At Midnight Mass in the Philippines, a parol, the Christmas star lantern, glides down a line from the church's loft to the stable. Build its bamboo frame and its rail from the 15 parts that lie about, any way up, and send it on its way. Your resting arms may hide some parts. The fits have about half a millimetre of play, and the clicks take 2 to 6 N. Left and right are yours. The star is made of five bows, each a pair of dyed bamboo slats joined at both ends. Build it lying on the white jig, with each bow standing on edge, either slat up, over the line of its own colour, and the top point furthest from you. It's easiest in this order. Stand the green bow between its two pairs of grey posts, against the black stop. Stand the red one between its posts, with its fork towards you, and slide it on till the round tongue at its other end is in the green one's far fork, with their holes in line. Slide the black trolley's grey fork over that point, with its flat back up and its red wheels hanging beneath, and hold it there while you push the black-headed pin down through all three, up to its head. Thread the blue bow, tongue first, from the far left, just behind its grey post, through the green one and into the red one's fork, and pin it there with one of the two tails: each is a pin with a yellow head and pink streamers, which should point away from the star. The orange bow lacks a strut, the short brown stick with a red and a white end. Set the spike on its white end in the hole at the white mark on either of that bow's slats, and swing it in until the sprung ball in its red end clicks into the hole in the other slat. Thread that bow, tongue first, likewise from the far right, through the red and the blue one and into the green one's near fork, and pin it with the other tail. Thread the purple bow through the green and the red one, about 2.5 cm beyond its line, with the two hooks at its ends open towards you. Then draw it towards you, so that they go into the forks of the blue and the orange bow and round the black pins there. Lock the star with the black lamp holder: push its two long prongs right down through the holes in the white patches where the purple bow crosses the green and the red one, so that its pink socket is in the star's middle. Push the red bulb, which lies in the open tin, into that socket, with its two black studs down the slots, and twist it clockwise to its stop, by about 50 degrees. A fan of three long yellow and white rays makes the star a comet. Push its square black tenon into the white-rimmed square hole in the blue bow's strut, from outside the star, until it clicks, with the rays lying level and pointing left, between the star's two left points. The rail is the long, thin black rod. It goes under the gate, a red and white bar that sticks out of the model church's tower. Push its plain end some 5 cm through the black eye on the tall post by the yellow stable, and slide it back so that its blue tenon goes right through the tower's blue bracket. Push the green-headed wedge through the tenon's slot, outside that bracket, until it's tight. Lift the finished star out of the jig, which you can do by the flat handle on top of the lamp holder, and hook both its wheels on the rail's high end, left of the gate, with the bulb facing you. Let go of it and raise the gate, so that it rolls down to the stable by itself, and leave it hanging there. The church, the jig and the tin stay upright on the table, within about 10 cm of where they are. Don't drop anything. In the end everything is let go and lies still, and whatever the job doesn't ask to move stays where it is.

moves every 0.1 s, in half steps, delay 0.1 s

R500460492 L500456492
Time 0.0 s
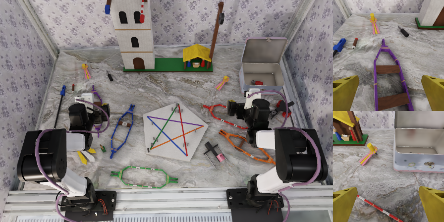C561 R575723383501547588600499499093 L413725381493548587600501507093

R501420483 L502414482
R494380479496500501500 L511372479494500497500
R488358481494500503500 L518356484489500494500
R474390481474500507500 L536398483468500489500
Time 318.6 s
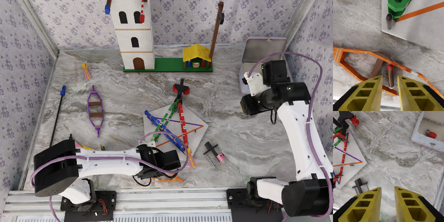C561 R566687356489591539596499529018 L477733313495597525599501516020

L508520500502492496500
L506522500502492496500
L504522502502492496500
L503522500502494496500
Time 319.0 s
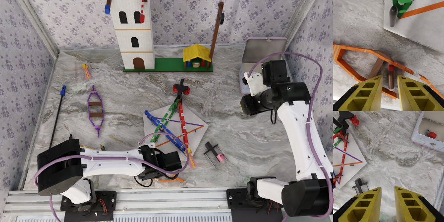C561 R566687356489591539596499529018 L477735313493597524598502520020

L503518500
L504514502
L506510503
L504510502
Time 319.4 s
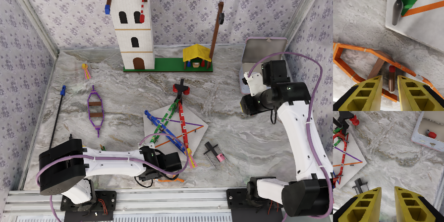C561 R566687356489591539596499529018 L477736313493597524598502522020

L504510502
L504508502
L504504502
hold
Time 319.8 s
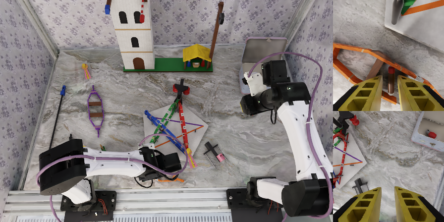C561 R566687356489591539596499529018 L478737313494597525598500522020

hold
hold
hold
L497500500500500503480
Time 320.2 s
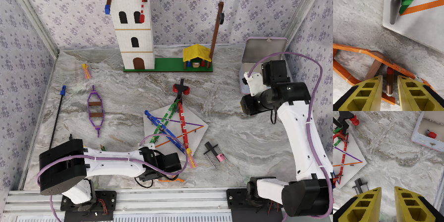C561 R566687356489591539596499529018 L478738313495597525598499522020

L497500500500500503480
L499500501500500503492
L499500501500500503492
L499500501500500503492
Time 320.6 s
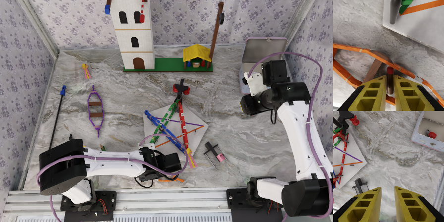C561 R566687356489591539596499529018 L478738313495597525598500522008

hold
hold
hold
hold
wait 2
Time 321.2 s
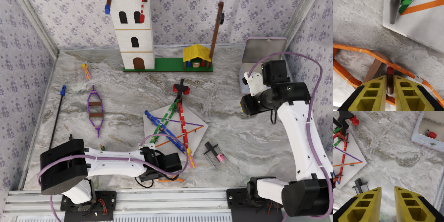C561 R566687356489591539596499529018 L478738313494597525598500522008

hold
L499498501508498500492
L499494501517496504492
L499492501524494505492
L497490503527492505492
L497490503527490505492
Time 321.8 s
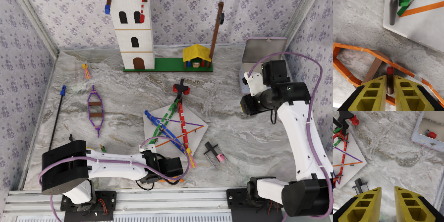C561 R566687356489591539596499529018 L478737313491594534597501523008

L497488503527488505492
L496482504524490505492
L496476504521492502492
L497470506518494502492
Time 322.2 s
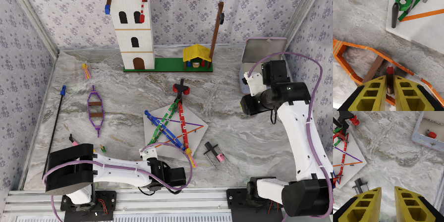C561 R566687356489591539596499529018 L478736312487589543597502526008

L495464507518496502492
L498468510515498502492
L495474510513498502492
L494478508510498502492
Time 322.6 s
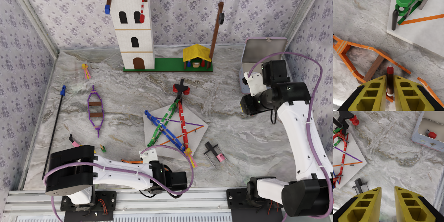C561 R566687356489591539596499529018 L478734312486587547596501527008

L495480507508498500492
L498482507507500502492
L498482507507500502492
L500484506
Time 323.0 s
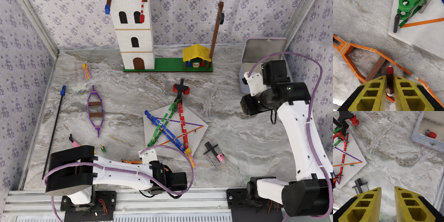C561 R566687356489591539596499529018 L478733313485586549596501528009

L498488504
L499494501
L500496500
hold
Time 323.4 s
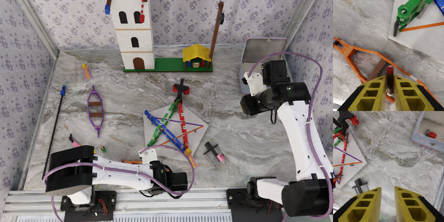C561 R566687356489591539596499529018 L477732313484585550596502528009

hold
hold
hold
hold
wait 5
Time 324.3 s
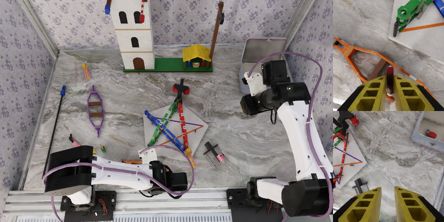C561 R566687356489591539596499529018 L477732313484585550596501528009

hold
L508500500499516499492
L517500498499532499492
L524502497499546499492
L527510497500556500492
L528516498500560503492
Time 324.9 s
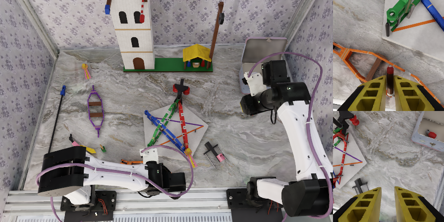C561 R566687356489591539596499529018 L479730313493585551599500513009

L533514500500562500492
L538512500500562500492
L540512499499558499492
L536512497497546497492
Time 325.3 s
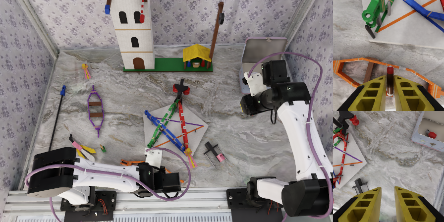C561 R566687356489591539596499529018 L482730313505585552599502486009

L528520496497536497492
L524524494496528496492
L520528495496520496492
L516528496496514496492
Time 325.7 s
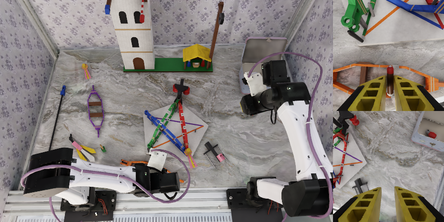C561 R566687356489591539596499529018 L484732312512585551596503473009

L516522496495510494492
L513520496496506496492
L511518498496506496492
L510518499494504497492
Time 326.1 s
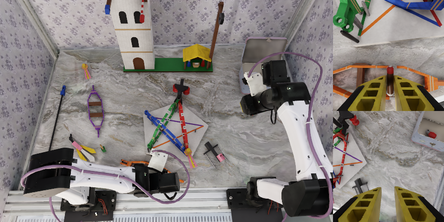C561 R566687356489591539596499529018 L484732312513585551596503471009

L508520500494504497492
L509520498494504497492
L507518499496504498492
L506514500
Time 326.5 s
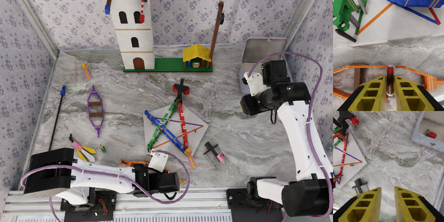C561 R566687356489591539596499529018 L485734312515586550595501469009

L506508500
L503504500
hold
hold
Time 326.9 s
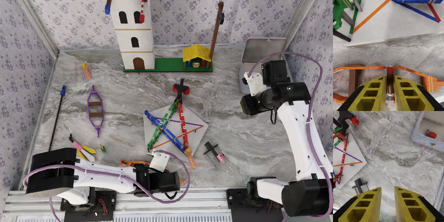C561 R566687356489591539596499529018 L486734312516586549595500468009

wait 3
L496500498
L493500498
L494500497
L494500497
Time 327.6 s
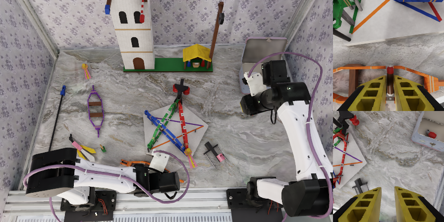C561 R566687356489591539596499529018 L485735312515586549595501468009

L497498497
L499496499
L499496499
L500496497
L499496499
L500496500
L499496501
L499496501
L500496500
L501496501
L501496501
L501496501
L503494500
L503494500
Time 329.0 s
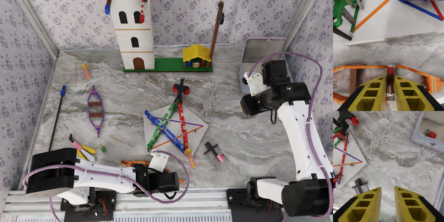C561 R566687356489591539596499529018 L485735312516586549595500469009

L503496500500500497492
L503496497
L503496497
hold
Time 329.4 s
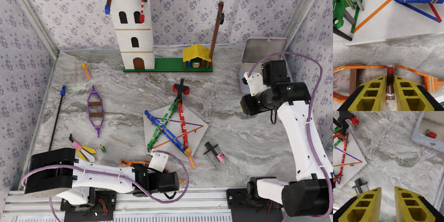C561 R566687356489591539596499529018 L485734312516586549595499469009

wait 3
L500500497
L500500497501504501492
L499502496
L499502496
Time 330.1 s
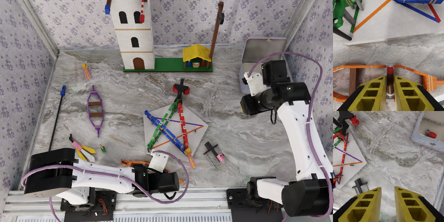C561 R566687356489591539596499529018 L486734311517586549595499469009

L497502497
L497502500
L496502501
L496502501
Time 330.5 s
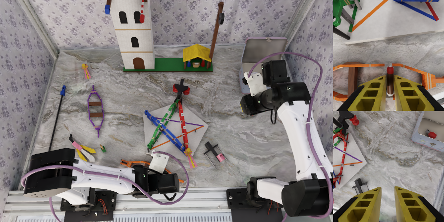C561 R566687356489591539596499529018 L486734311517586549595499468009

L496502501
L496502501
L496502501
hold
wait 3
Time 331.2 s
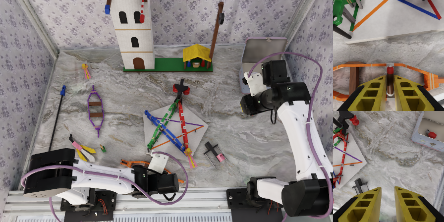C561 R566687356489591539596499529018 L485735311517586549595500468009

L501500499
hold
L502502496500502500492
L502502496
L500502494
L499502496499502501492
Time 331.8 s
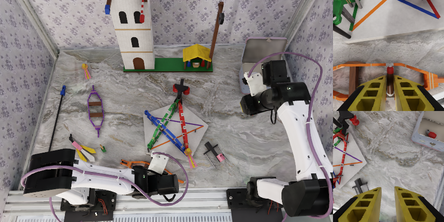C561 R566687356489591539596499529018 L485735310517586549594500467009

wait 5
L500502497494500503492
L499502496491500502492
L499504496490500504492
L499504493487500504492
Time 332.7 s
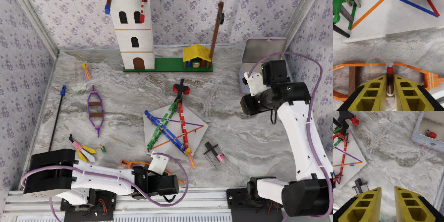C561 R566687356489591539596499529018 L485735310517586548594500467009

L500504494486500505492
L499502496484500506492
L502500496484500506492
L503500494484502506492
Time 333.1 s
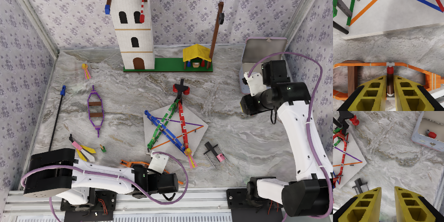C561 R566687356489591539596499529018 L484736309515588544595500467009

L504500496484502506492
L504500496484502506492
L506500495484502506492
L506500495484502506492
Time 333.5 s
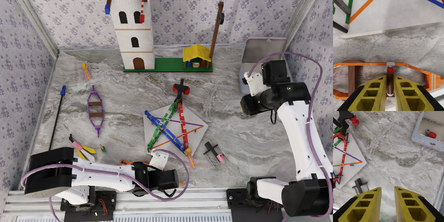C561 R566687356489591539596499529018 L484735309514591540595499468009

L506502495483502508492
L506504495483502508492
L505504493483502508492
L503506494486502508492
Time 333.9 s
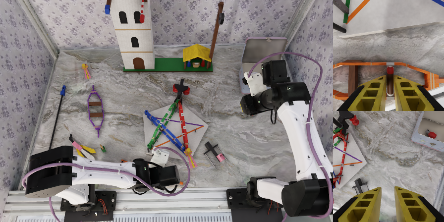C561 R566687356489591539596499529018 L485735309513593535595499468009

L503504494488502505492
L504504496491502505492
L504502496493502504492
L504502496493500504492
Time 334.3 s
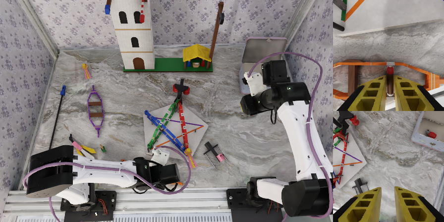C561 R566687356489591539596499529018 L484735309512594532594499467009

L506502497494500503492
L503502497
hold
hold
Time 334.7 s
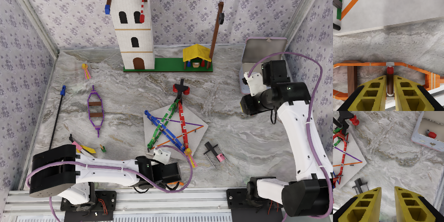C561 R566687356489591539596499529018 L485736309511595530594499467009

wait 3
L501502501499500501492
L501502501494500503492
L500502500491500502492
L499504499491500502492
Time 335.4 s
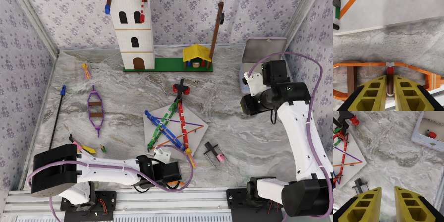C561 R566687356489591539596499529018 L485736309510595528595500467009

L497506497491502502492
L497508494493502504492
L497508494493502504492
L496512496493502504492
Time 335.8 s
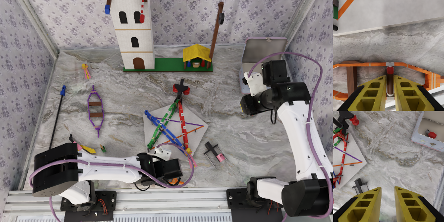C561 R566687356489591539596499529018 L485736309509596526594500467009

L496510496493500501492
L496510496
L499508496
L499508496
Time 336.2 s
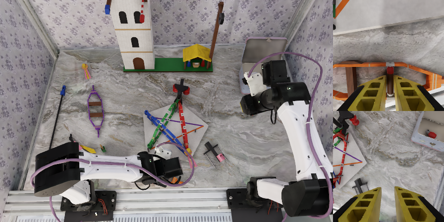C561 R566687356489591539596499529018 L485736309509597524595499467009

L499508496
L499506496
L499506496
L497504497
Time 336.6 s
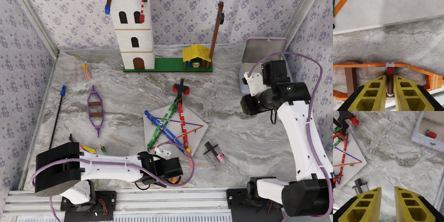C561 R566687356489591539596499529018 L485737309508597523595500467009

L499504499
hold
hold
L496502501
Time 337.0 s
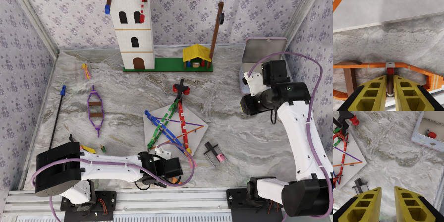C561 R566687356489591539596499529018 L485737308508597522594499467009

L496502501
L496502501
L496502501
L496502501
L496502501
L496502501501500501514
L497500500501500501513
L500488500501500501511
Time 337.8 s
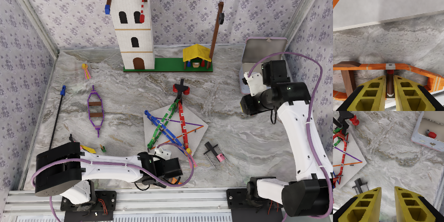C561 R566687356489591539596499529018 L485738308509597522594499467020

L501480499
L498448491
L495418483
L499422487
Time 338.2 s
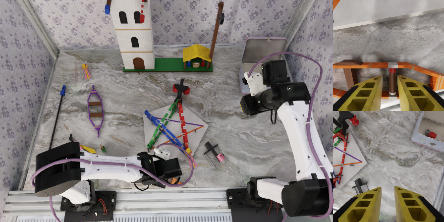C561 R566687356489591539596499529018 L483735308507597521594501467020

L505440490
L497470494
L496480496
L503478497
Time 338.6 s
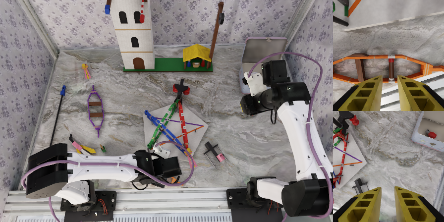C561 R566687356489591539596499529018 L483730307507597521594501466020

L506478497
L510480499503498494500
L508484500503498494500
L504490502
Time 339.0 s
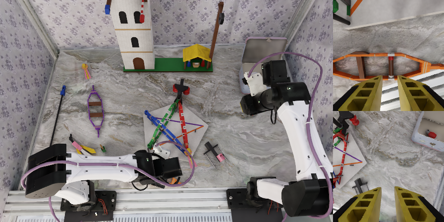C561 R566687356489591539596499529018 L484728306508597522594500467020

L503494503
hold
hold
hold
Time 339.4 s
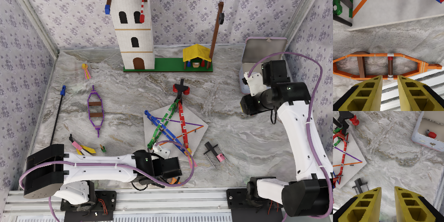C561 R566687356489591539596499529018 L484728306508597523595500468020

L504502510494502503479
L508504520487502504480
L512508527480502508493
L507520526474504513500
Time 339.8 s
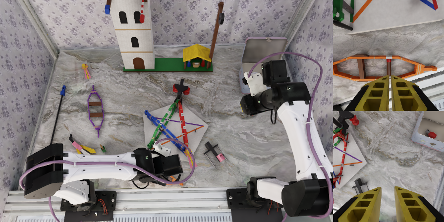C561 R566687356489591539596499529018 L486726310509597522595498470000

L504528516472508514500
L500530506471510513500
L497526500476510509500
L497528494480510508500
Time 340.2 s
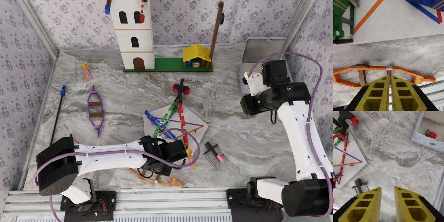C561 R566687356489591539596499529018 L487727314505599514595500470000

L496532490484508506500
L496530490486508505500
L498532491487506504500
L499534493489506502500
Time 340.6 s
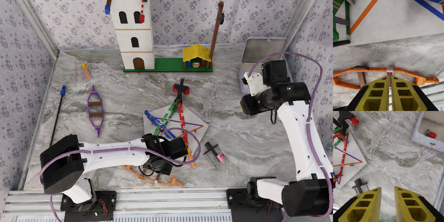C561 R566687356489591539596499529018 L487729314503599511595500468000

L499534493489504502500
L499532493489504502500
L499530493490504501500
L499528493490504501500
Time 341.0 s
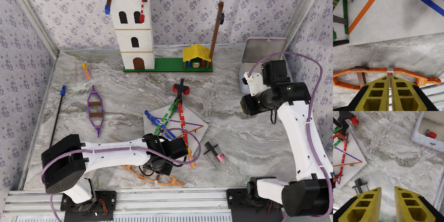C561 R566687356489591539596499529018 L487730314502599510595501468000

L499528493490504501500
L499528493490504501500
L497524494493504501500
L499516496
L500506497
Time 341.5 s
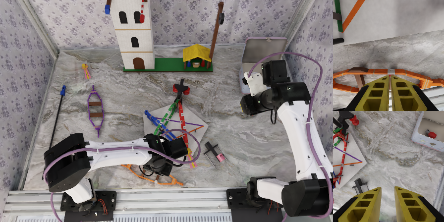C561 R566687356489591539596499529018 L486733313501600507594501467000

hold
hold
hold
hold
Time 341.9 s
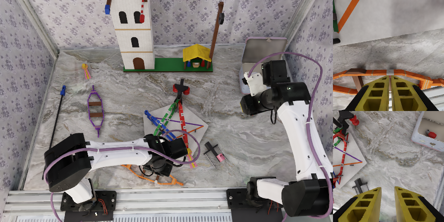C561 R566687356489591539596499529018 L486733313502600506594500466000

L499504501
L499506501
L500506503
L501508501
L501508501
L501508501
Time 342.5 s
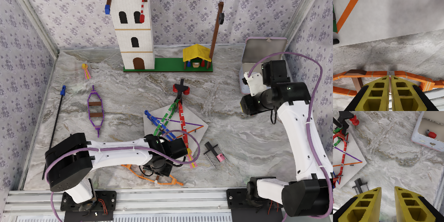C561 R566687356489591539596499529018 L486734313502600506594500466000

L501508501
L503506503
L500508503
L497508500499498501500
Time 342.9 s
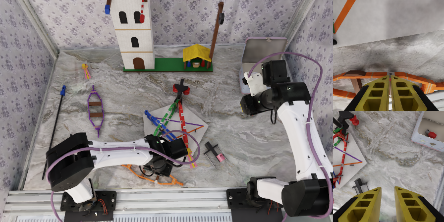C561 R566687356489591539596499529018 L486735313502600506594500466000

L496508498
L496508498
L494506497500500503500
L493508495
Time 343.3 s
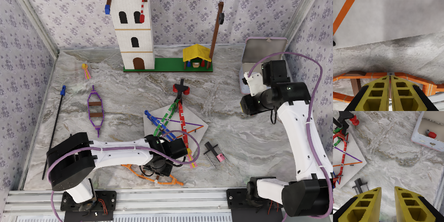C561 R566687356489591539596499529018 L486735313502600506594500466000

L493508495
L493506495
L493506495
L493508495
L493508495
L493506495
L492506497
L493506498
L493506498
L494506497
L494506497
L494506497
L493506498
L493506498
L493506498
L496496498499500501540
L500484500500500500540
L500486500500500500540
L496486498500500503522
